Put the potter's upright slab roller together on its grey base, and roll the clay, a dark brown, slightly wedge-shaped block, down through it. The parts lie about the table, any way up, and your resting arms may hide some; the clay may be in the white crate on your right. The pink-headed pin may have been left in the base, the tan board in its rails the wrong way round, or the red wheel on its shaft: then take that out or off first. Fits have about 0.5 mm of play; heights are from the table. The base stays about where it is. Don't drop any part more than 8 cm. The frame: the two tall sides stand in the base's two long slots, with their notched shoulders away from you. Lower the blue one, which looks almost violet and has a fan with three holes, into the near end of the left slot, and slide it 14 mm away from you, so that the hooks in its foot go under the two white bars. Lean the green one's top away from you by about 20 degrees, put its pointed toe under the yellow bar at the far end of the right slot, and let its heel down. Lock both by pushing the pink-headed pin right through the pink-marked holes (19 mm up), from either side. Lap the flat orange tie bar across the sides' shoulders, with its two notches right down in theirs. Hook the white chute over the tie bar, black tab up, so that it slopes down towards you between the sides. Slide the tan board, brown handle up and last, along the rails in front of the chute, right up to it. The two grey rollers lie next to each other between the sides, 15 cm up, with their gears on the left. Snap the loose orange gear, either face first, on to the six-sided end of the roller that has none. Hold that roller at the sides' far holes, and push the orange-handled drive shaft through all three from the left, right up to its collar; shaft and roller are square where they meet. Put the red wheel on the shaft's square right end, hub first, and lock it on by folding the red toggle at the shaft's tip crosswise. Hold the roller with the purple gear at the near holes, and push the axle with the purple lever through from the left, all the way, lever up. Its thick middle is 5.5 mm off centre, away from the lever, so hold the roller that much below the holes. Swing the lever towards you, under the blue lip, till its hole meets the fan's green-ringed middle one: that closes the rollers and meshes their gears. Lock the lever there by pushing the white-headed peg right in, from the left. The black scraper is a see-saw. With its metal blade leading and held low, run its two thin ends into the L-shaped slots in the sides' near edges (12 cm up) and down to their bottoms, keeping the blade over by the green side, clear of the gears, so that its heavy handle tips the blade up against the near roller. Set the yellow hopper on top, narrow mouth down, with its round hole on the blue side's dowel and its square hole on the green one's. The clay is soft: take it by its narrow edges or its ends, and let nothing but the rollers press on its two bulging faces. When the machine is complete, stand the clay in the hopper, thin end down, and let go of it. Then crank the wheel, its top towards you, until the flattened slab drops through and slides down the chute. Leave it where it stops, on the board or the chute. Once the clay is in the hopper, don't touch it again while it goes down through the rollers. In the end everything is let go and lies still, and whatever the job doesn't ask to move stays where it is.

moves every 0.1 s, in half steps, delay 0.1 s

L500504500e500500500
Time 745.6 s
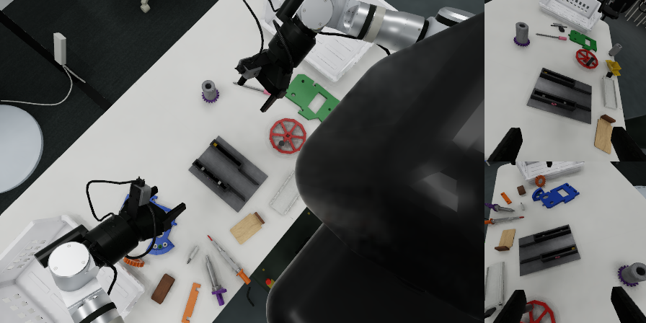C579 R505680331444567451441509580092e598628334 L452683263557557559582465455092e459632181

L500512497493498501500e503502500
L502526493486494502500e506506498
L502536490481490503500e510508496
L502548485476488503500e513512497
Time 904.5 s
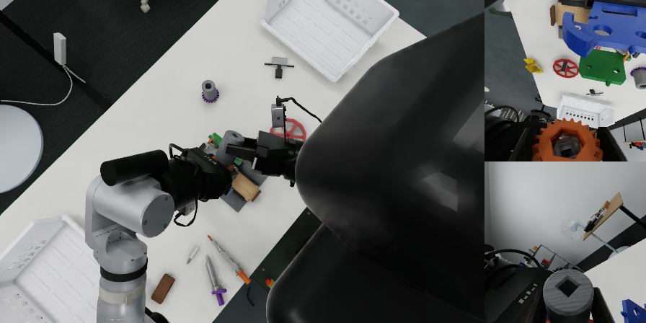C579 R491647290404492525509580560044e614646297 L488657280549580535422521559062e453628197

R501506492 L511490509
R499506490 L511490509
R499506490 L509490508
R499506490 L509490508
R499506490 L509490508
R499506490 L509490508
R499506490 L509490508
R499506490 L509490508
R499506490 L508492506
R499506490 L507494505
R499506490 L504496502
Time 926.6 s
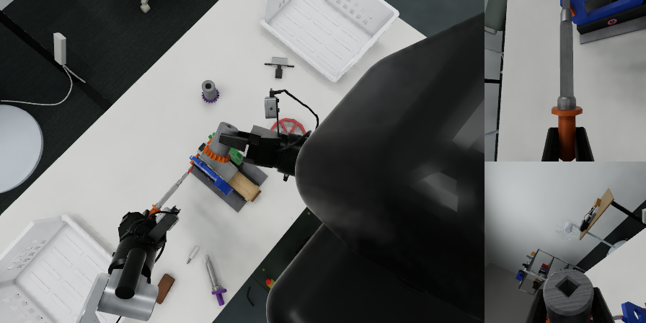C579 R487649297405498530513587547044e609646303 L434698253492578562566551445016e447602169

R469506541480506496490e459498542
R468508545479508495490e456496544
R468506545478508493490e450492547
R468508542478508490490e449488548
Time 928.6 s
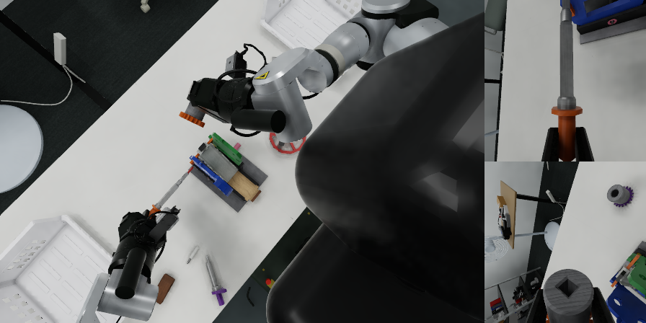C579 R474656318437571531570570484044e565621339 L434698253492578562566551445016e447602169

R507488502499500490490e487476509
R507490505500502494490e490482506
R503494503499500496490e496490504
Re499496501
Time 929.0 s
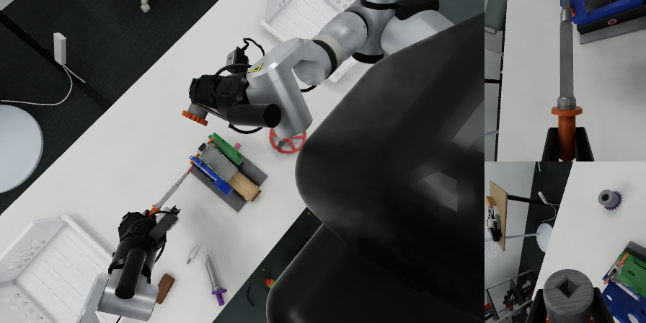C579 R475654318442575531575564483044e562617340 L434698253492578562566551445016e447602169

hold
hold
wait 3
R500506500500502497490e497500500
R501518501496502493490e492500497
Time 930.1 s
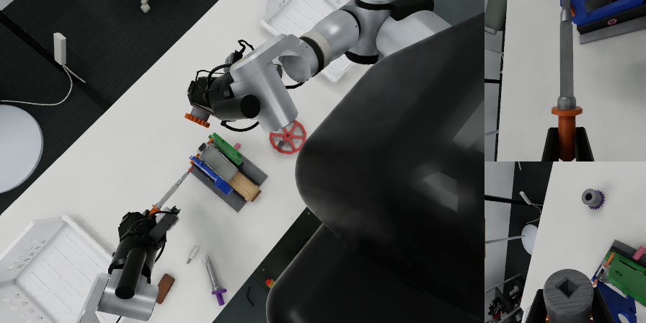C579 R476662319455585527582552475044e558617339 L434698253492578562566551445016e447602169

R506560489476512467490e463494485
R508558482472514466490e460494482
R507550478471516467490e457492482
R506542473469518468490e457490479
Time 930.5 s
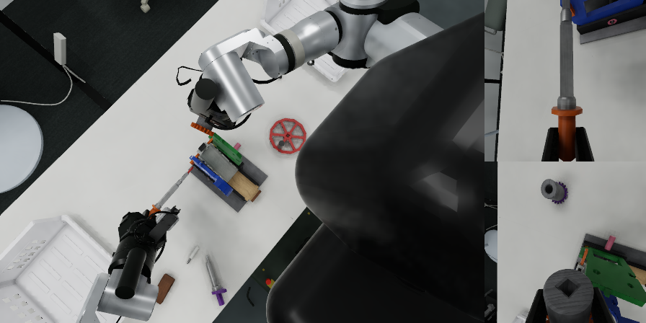C579 R478675316479597512588524460044e551615336 L434698253492578562566551445016e447602169

R502530469468520470490e457490479
R499520466469520474490e459488478
R495512464470518478490e463488479
R492504467471518483490e467490478
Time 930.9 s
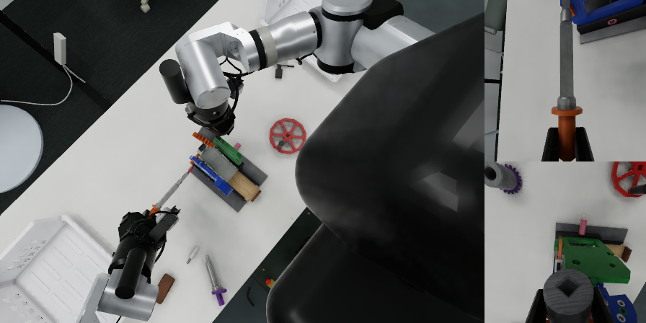C579 R479681309502599487582491444044e542613332 L434698253492578562566551445016e447602169

R490498471477518486490e473490481
R489496475479514489490e477492483
R491496481485510492490e482494486
R492498488492506497490e491496492
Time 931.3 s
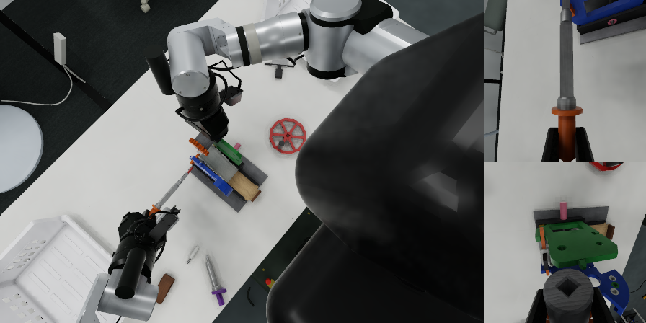C579 R477681304508596472575476438044e537611329 L434698253492578562566551445016e447602169

R498500494e495498497
hold
hold
hold
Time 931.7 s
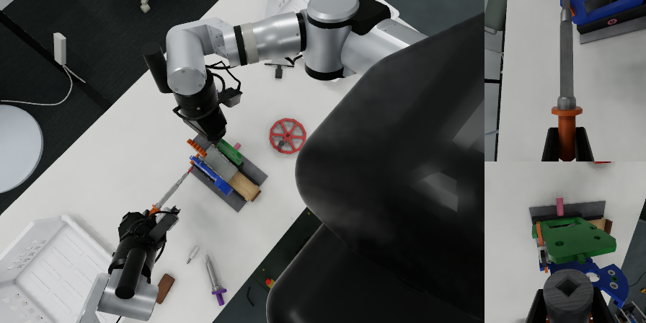C579 R477681303508595470574474438044e536611328 L434698253492578562566551445016e447602169

hold
R499502496
R498504494
R496506493
R498506494
R497506497
R497506497
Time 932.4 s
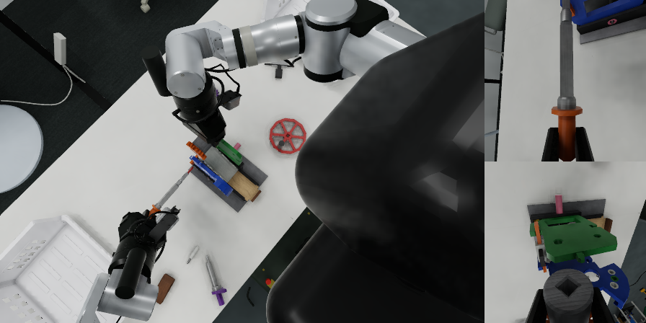C579 R476681302508595470574474438044e536611327 L434698253492578562566551445016e447602169

R497508497
R497508497
R499508496
R500508497
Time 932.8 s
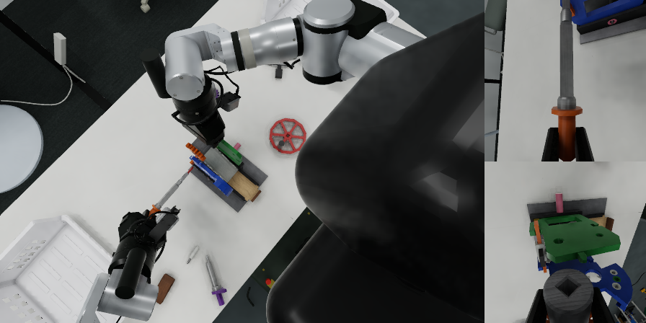C579 R475682301508595470574474438044e535612326 L434698253492578562566551445016e447602169

R500510497
R501512499
R501512499
R501512499
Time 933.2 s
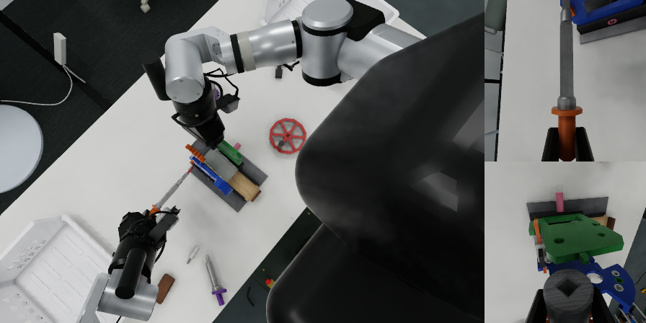C579 R475684301508595470574474438044e535612326 L434698253492578562566551445016e447602169

R501510499
R503510500
R503510500
R503512500
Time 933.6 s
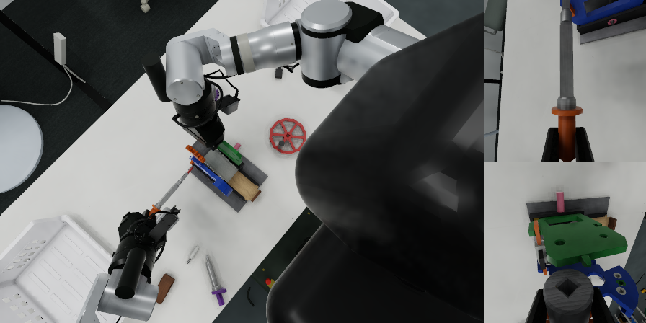C579 R475685301508595470574474438044e535613325 L434698253492578562566551445016e447602169

R503512500
R503510500
R503506500
R503504500
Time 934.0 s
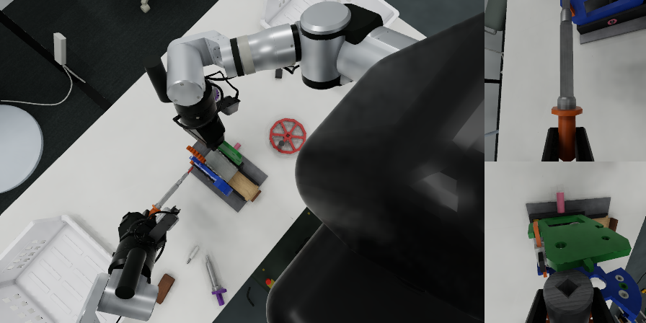C579 R475686301508595470574474438044e535614325 L434698253492578562566551445016e447602169

R503504500
R503504500
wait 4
R501510499
R501518499
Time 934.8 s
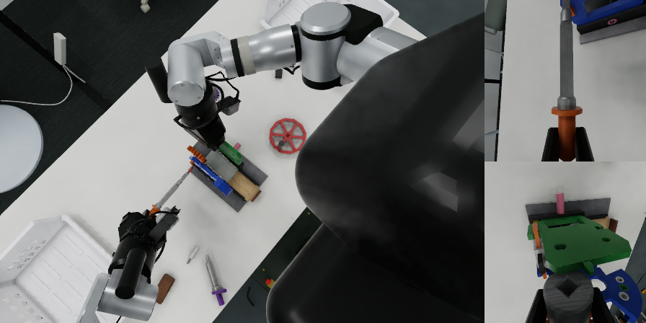C579 R476687301508595470574474438044e535614325 L434698253492578562566551445016e447602169

R501522499
R501518499
R501516499
R501516499
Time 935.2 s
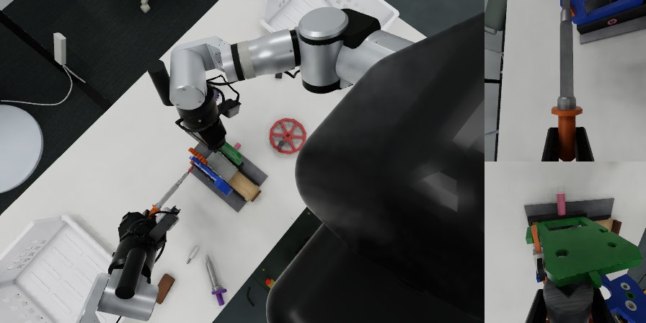C579 R476691300508595470574474438044e535615324 L434698253492578562566551445016e447602169

R501514499501502499490
R501512499
R500512500
R501512501
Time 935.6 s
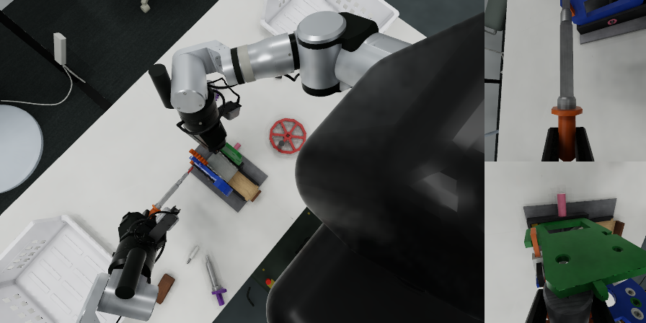C579 R476693300508595471574474437044e534616323 L434698253492578562566551445016e447602169

R503508500
R503508500
R500508500
R500510500
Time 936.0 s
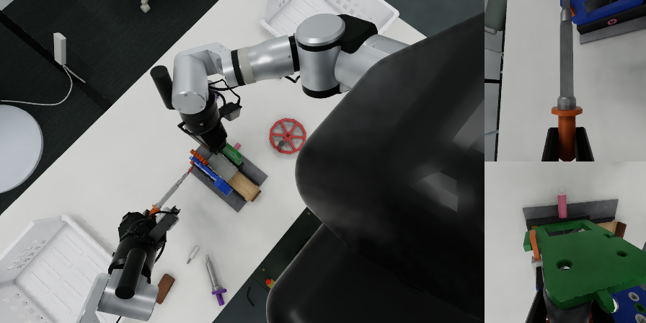C579 R476695300508595470573474437044e534617322 L434698253492578562566551445016e447602169

R501510499
R503508500
R501508501
R500510500
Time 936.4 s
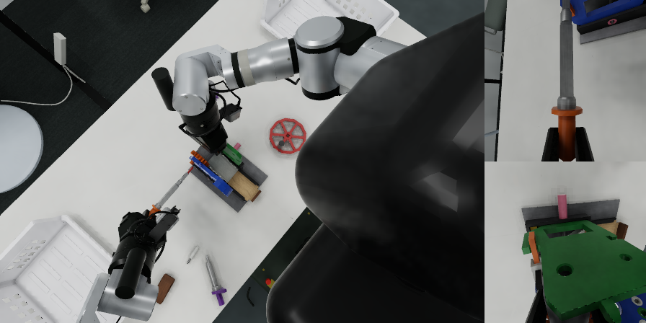C579 R476697300508595470574474437044e534618321 L434698253492578562566551445016e447602169

R501510499
R501508499
R501506501
R501504501
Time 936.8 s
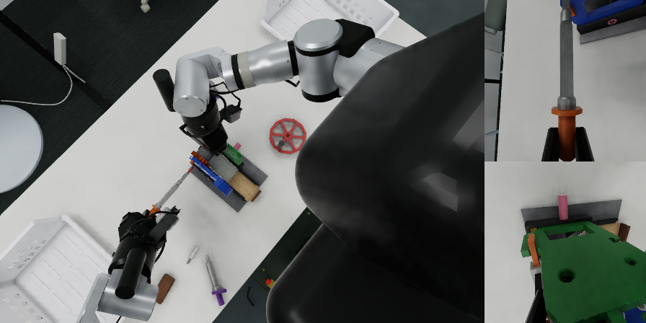C579 R476698300508595470573474437044e534618321 L434698253492578562566551445016e447602169

hold
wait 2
L503500503
L504500504
L505500506
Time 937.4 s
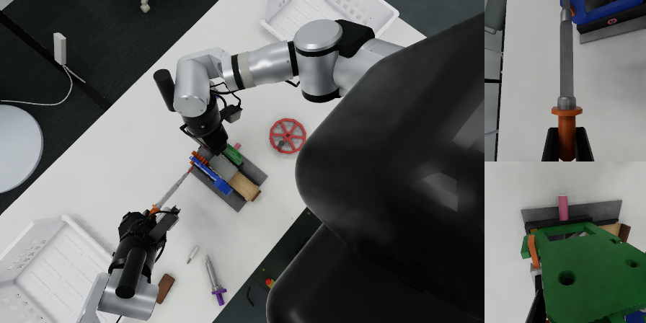C579 R477699300508595470573474437044e534619321 L434699253491578562566551445016e447602169

L507500505
L507500505
L507500505
L507500505
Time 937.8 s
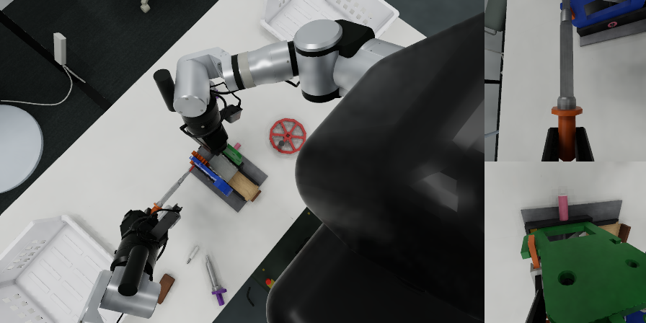C579 R477699300508595470573474437044e534619321 L435698254491578562566551445016e447603170

L507500507
L507500507
L505500506
L505500503
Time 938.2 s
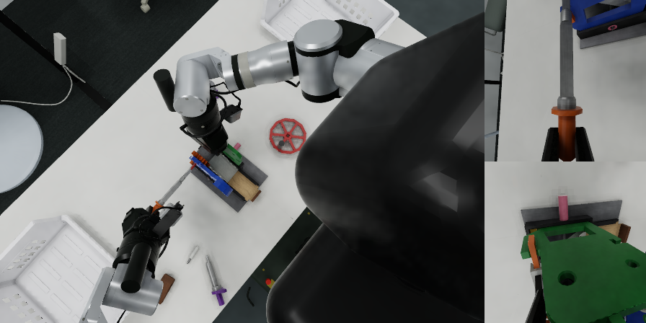C579 R477699300508595470573474437044e534619321 L436698255491578562566551445016e448604170

L507500505
L508500506
L507500507
L504500504
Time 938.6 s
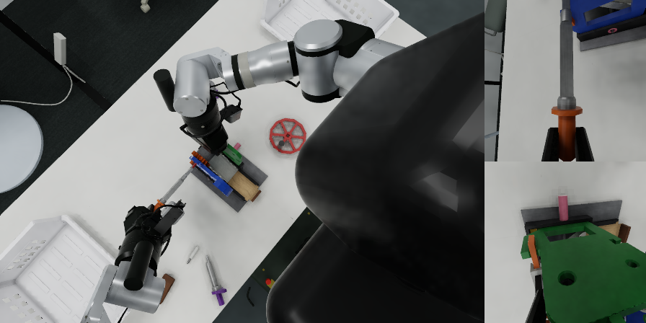C579 R477699300508595470573474437044e534619321 L437698256491578562566551445016e448605170

L504500504
L505500506
L508500506
L508500506
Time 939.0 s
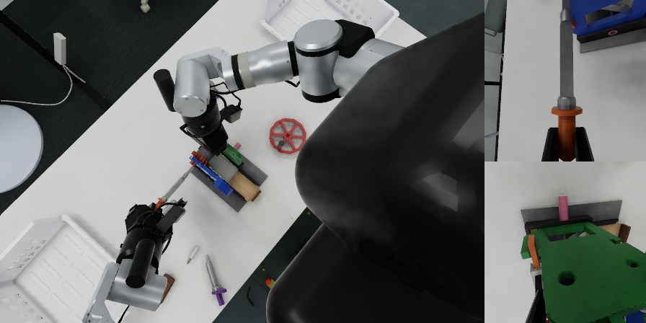C579 R477699300508595470573474437044e534619321 L438698257491578562566551445016e448606170

L505500506
L505500506
L505500506
L505498506
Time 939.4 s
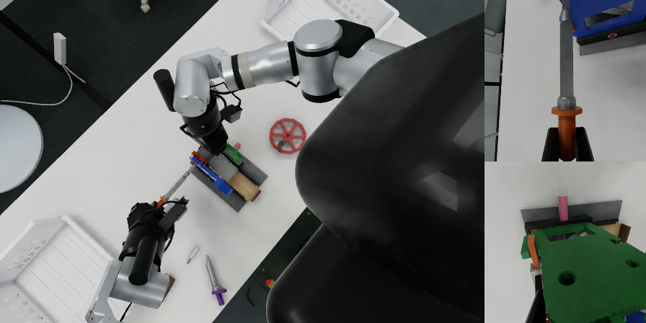C579 R477699300508595470573474437044e534619321 L439699258491578562566551445016e448606171

L507500505
L507500505
L507500505
L505500506
